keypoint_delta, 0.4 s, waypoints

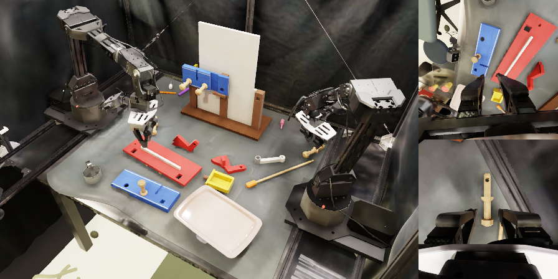R 371 800 849, 24 96 14, 51 0 -86, 31. L -188 678 726, -10 98 -16, 14 17 98, 26. Camera 855, 0 68 74, 100 0 0

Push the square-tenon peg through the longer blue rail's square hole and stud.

R500500500498500504502500496 L473537418539497533507511532
